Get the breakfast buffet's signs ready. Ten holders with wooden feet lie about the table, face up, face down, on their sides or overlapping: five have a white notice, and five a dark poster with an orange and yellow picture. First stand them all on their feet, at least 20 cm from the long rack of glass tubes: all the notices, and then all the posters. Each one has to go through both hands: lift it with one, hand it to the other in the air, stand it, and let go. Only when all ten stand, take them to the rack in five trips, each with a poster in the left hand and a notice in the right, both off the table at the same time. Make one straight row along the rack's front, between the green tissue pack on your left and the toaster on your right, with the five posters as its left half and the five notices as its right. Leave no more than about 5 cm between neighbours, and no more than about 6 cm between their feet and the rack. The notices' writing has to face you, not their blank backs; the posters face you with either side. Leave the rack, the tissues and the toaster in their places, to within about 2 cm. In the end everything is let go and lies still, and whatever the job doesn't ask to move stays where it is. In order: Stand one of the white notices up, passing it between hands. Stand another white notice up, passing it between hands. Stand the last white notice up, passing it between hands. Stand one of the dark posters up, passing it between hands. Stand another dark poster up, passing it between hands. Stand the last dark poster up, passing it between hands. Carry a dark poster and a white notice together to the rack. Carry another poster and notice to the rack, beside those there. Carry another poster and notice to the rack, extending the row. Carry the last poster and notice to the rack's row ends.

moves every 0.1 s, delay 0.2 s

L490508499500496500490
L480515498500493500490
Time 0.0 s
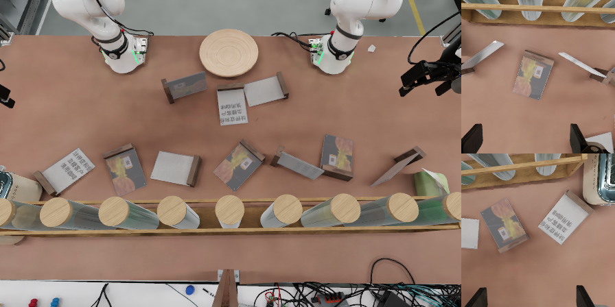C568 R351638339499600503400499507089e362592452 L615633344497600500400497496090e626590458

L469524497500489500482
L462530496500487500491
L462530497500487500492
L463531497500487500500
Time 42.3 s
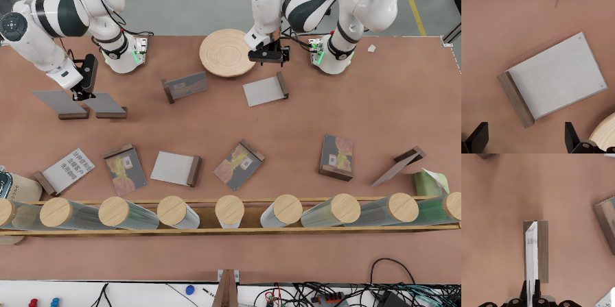C568 R367704390500600508500508400007e356592494 L544714434521598508404519522081e625589472

R496510497496501500493 L524529503505481503500
R496507496497502500493 L520527504504482503500
R496506494497503500493 L519528504505482502500
R495503493497503500493 L516522502503487501500
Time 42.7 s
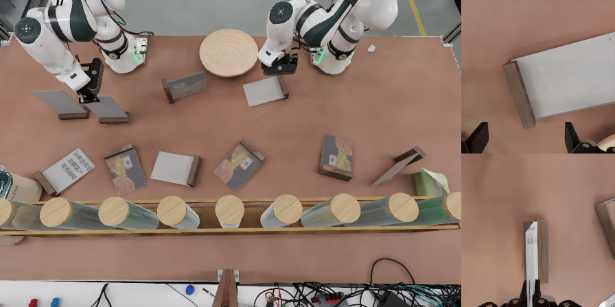C568 R367713391500600503504503400007e356592495 L552724434515597519401515503081e626589472

R495502493498503500493 L513522501503489501500
R495501493499503500493 L510521501503490501500
R495501492499504500493 L509521501503490500500
R495501492499504500493 L509520501503492500500
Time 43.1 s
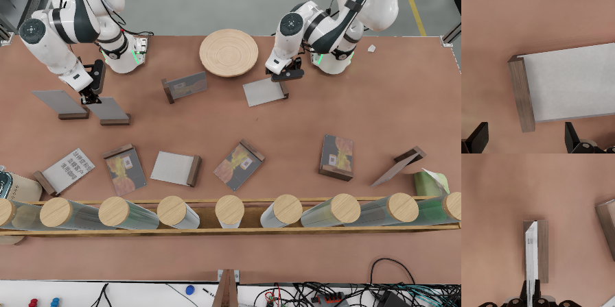C568 R367716391500600501505501400007e356593495 L555729435510597524401513491081e626589471

R495501492500504500493 L509518501502493500500
R495501492500504500493 L508517501502493500500
R495501491500504500493 L508516501502494500500
R495501490500504500493 L509515501502494500500
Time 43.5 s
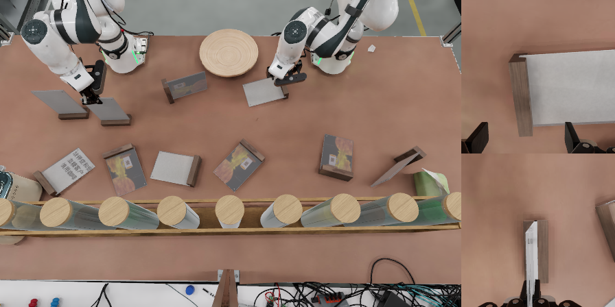C568 R367717391500600500505500400007e356593495 L556733435508596527402512484081e624589469

R495501490500504500493 L508514500502495500500
R495500490500503500493 L507511500501496500500
R495499490501503500493 L507509500
R495499490501504501493 L506507500
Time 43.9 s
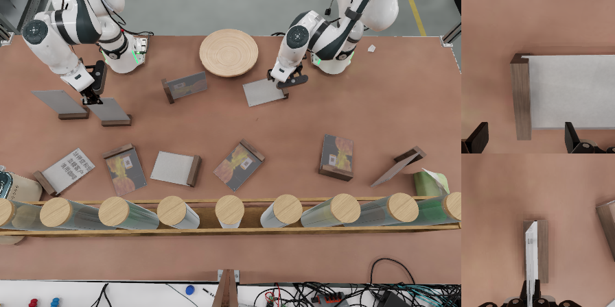C568 R367718392500600499505499400007e356593495 L557736435506596529403512479081e622589467

R495498490501504501493 L506506501
R495498490501504501493 L506506501
R495498490501504501493 L506506501
R497498491501503501493 L505505501
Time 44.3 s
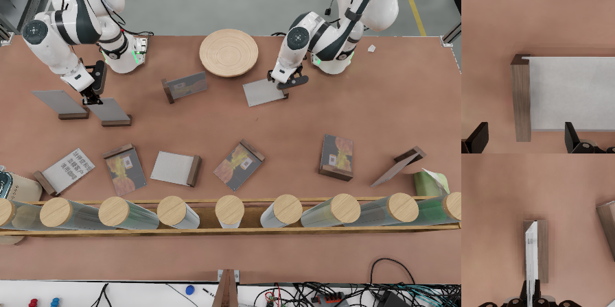C568 R367718391500600499505499400007e356592495 L557736435506595529403512478081e622589467

R499498493 L503504501
R502499497 L501502501
R503499500
R503499502
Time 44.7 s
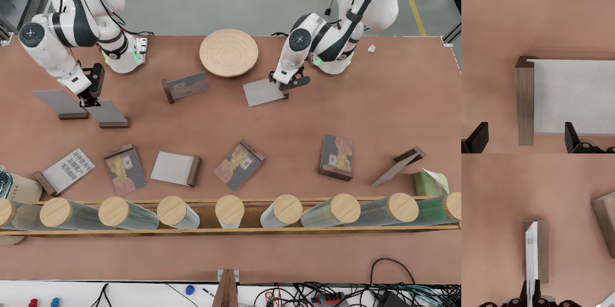C568 R365718389500600499503500400007e357592492 L559738435505595529404513477081e622589467

R502499503 L498499501
R502499504 L498499501
R501499504
R501499504
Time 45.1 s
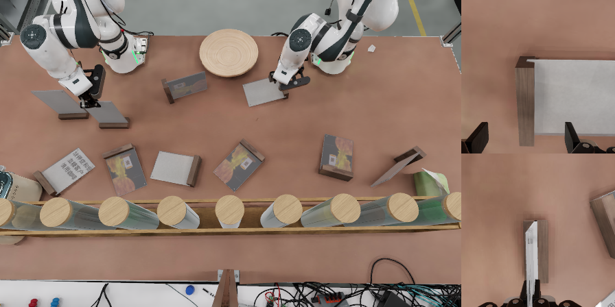C568 R365718388499600500502500400007e358591491 L559738435505595529403513477081e622589467

R501499504
R501499504
R501499503
R501498503
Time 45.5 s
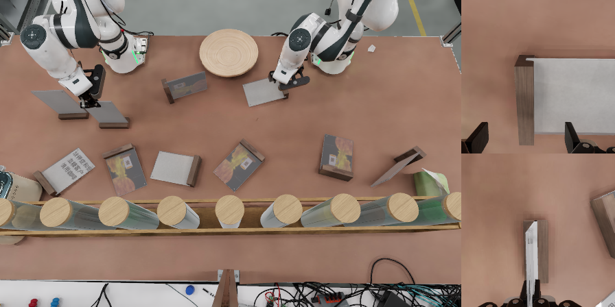C568 R365718388499600500502500400007e358591491 L559738436505595529403513477081e622589467

R502498502
R501498502
R501498502
R501498502
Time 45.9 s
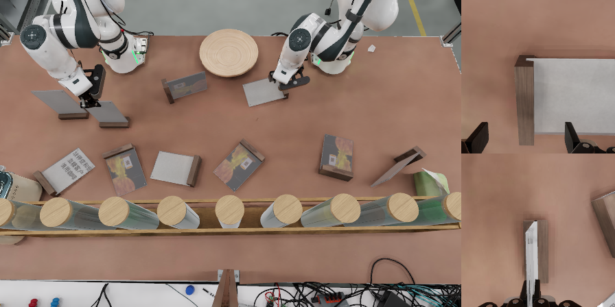C568 R365718389499600501502501400007e358591491 L559738436505595529403512477081e622589467

R501498501
hold
hold
hold
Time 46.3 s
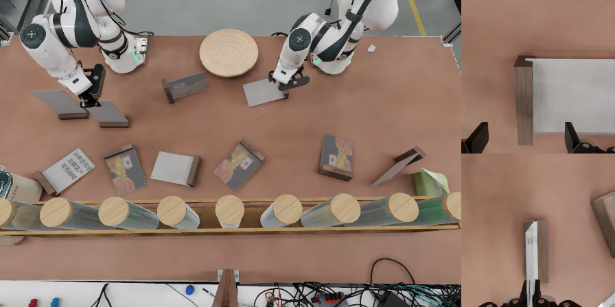C568 R366718389499600500502500400007e358591491 L559738435505595529403512477081e622589467

hold
hold
hold
R500501500500500500529 L504514505
R500501500500500500529 L508528510
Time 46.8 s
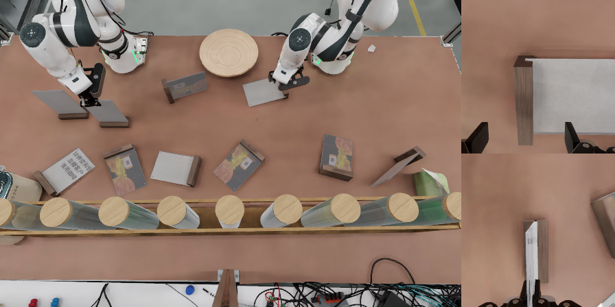C568 R366717389499600500502500400007e357592492 L559738435505595529403512477081e621589466

R500501500500500500529 L508528509
R500501500500500500517 L509537512
L507541513
R500486500 L505532510
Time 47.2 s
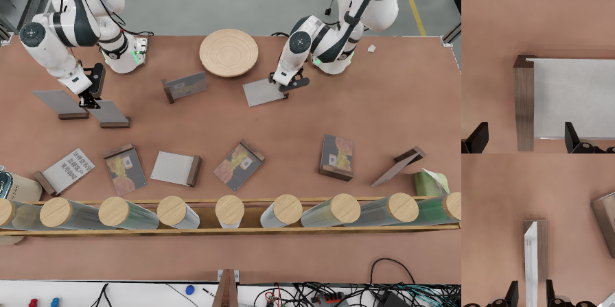C568 R366717389499600500502500400034e357592493 L560742437505595530404512476081e618590464

R500471500 L504523508
R500457500 L503512505
R501459499 L501504502
R502472499 L499500501499502501460
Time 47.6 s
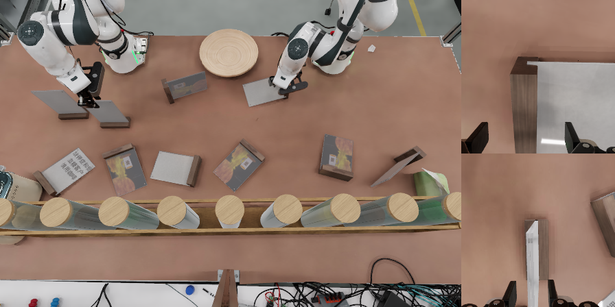C568 R365714389499600500501500400036e357592494 L561751440506595530404513476081e612591460

R502486499 L499500501499502501460
R503497500 L499500501499501501460
R503501499 L500500501500501500460
R502502499 L502500501500500500460
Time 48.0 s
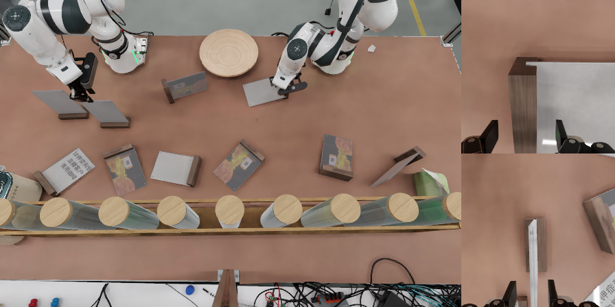C568 R365705389500600499501499400036e356594501 L561752440506595530403513478056e611592460

R502502499 L502500500500500500463
R502502499 L503500500500500500477
R502502499 L502500500500500500477
R501502498 L502500499500500500477
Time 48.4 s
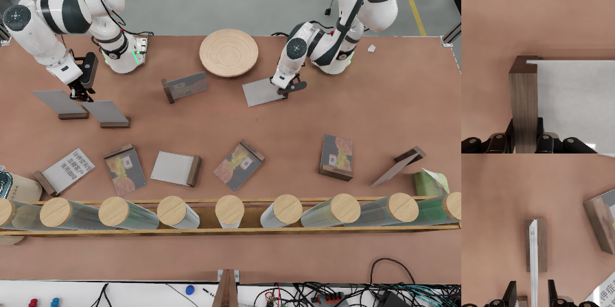C568 R365705390500600499501499400036e356594501 L560752440506595530403513478024e610592460

R500502498 L502500499
R500502498 L502500500
R499502498 L502500500
R499501498 L502500500
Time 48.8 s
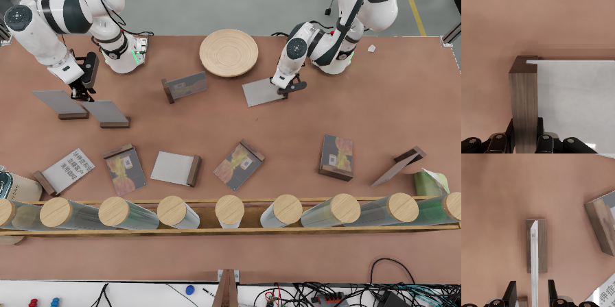C568 R366705390500600499502499400036e356594501 L560752440506595530403513478024e611592460

R504481497496495499530 L501482498500501501490
R509461496491489497530 L499465496500502503490
R518444498487484496538 L493445490500505506490
R525432503485482495525 L488429484499508509490
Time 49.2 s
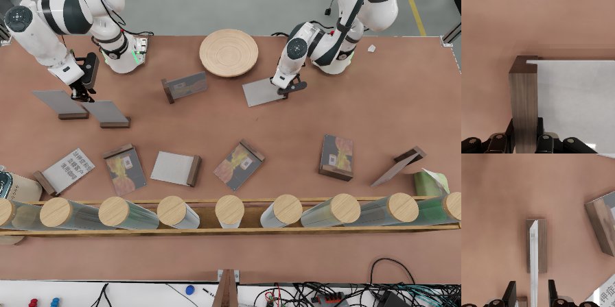C568 R366704389500600499504499400043e355595501 L561751440505595530403512478024e612591461

R534430508483482494511 L481419475498511512490
R540433511483481494500 L477417467498512513490
R548441511483482495500 L472421460498512513490
R552448510484482495500 L470427455498512512490
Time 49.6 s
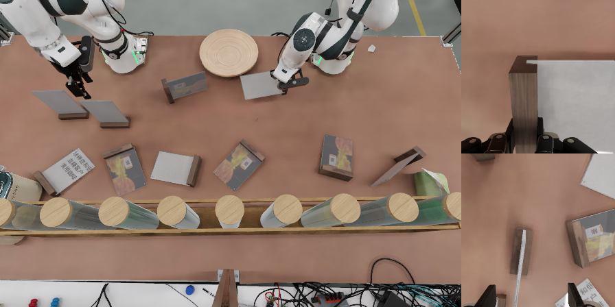C568 R374688386504599488519487403075e351599509 L557735436498595531401503484024e624589468

R549459509486484496500 L470441456498512510490
R544468507487486497500 L472453458499511508490
R539473505488487497500 L473462461499510507490
R527480503490491497500 L479473469500508504490
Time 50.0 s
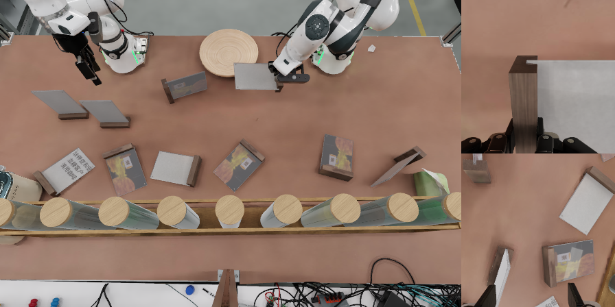C568 R390673387512596476534474410075e345604517 L548715426486595530401487495024e633589474

R527482502490491497500 L477477468500508504490
R529482501489491496500 L473478466501508505490
R535480501488490496500 L469477462501509506490
R528483502490491496500 L472480468502507505490
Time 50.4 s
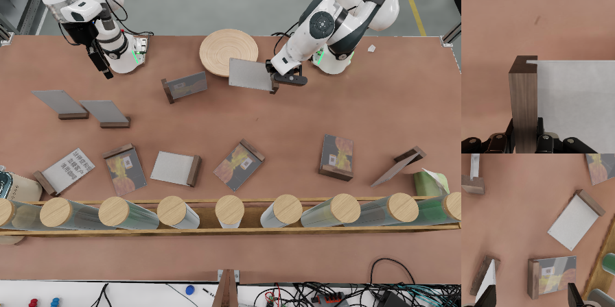C568 R401668388516594471543467416075e341605516 L543707417481594529402480504024e632589472

R529483503490491496500 L469481467502507506490
R531483501490491496500 L467482466503508507490
R536482501489490496500 L464480462503509509490
R529485501490492497500 L470483467502507507490
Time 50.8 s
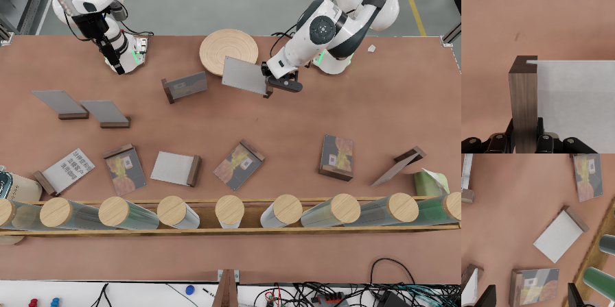C568 R411665388521592466549460422075e339605515 L536702409477593529405472512024e627589467

R531487500491491497500 L469485464502508507490
R533488498491491497500 L467486464502509508490
R539488497490490496500 L463484461502510510490
R532491496492492497500 L468487466502508507490
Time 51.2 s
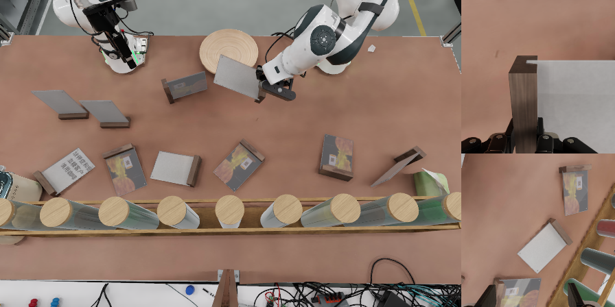C568 R421661389526588461554453430075e338605514 L529698400471590532409464519024e621590462

R535493495492491497500 L468489464502509508490
R537492495491490497500 L466490463502510509490
R543490494490489497500 L463489460502512511490
R533492495492492498500 L469491467502509508490
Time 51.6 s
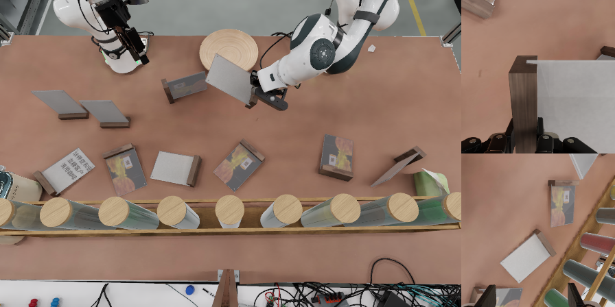C568 R432658389532585457559447439075e337604511 L522695391464587534415455527024e615592455

R536492495492491498500 L468493465502509508490
R538491494491490498500 L466493464502510509490
R544490494490489497500 L464492462501512511490
R546491495490489497500 L464493461501513512490
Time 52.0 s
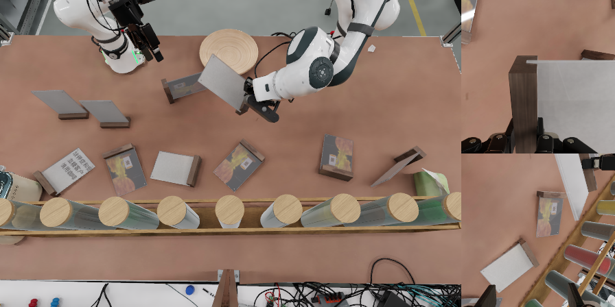C568 R443657390537581455563442448075e339601507 L514693382458583538423446534024e608595448

R543492494491490497500 L465495463501512511490
R536493494492491498500 L468497468502511509490
R529493493492492498500 L471498474502509507490
R520493493493494499500 L476498482502507505490
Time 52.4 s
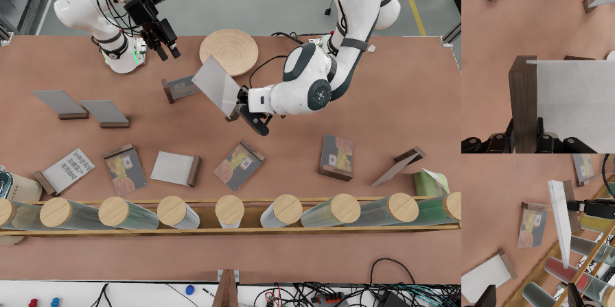C568 R456655390544577453566437458075e342598501 L507691372452577542435437543024e602600440

R516493494493495499500 L479498486502506504490
R513492494494495499500 L481497489502505504490
R512492495494496499500 L483496490502505503490
R511493495494496499500 L484497491502505503490
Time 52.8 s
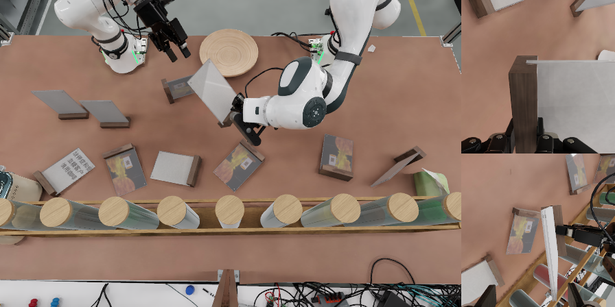C568 R463655389547574453567435464075e345595497 L502691367450574545442433547024e597605433

R510493494494496499500 L485498492502504502490
R510494494494496500500 L485499492502504502490
R510494494494496500500 L485499492502504502490
R507494494494497500500 L487499495503504501490
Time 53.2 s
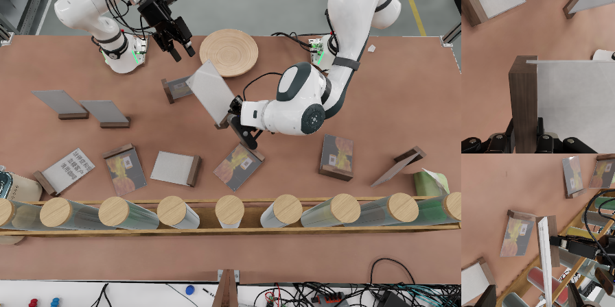C568 R466655389549573453567434467075e346594496 L500690364449573546446431549024e596608430

R505494494495498500500 L489499497503503501490
R502494494495498500500 L490500499503502500490
R500493494495499500500 L491500500
R499493494495499500500 L492499501
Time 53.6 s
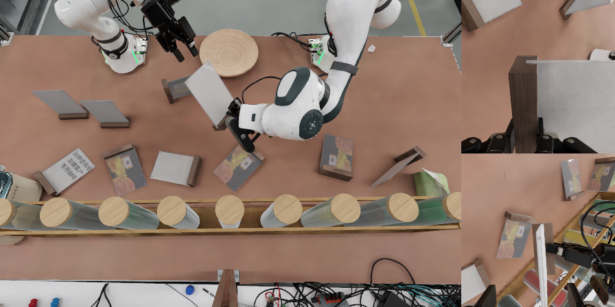C568 R468655389550573453568433469075e347594495 L499690362448571547449430550024e595610428

R499494494495499500500 L492499501
R498495495496499500500 L492499500
R497497496 L494500499
R496499497 L496500499
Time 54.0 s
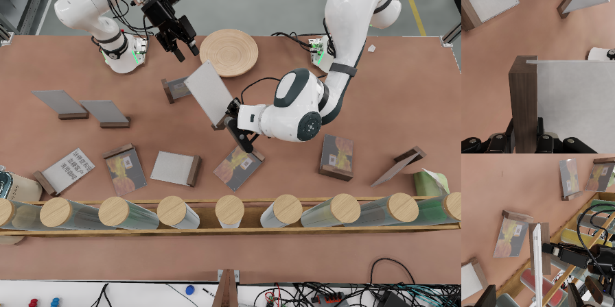C568 R469653389551571452568432471075e347594494 L498690363449571549450429550024e594611427

R496500498
R497501499
R498501500
R499501501 L502499501
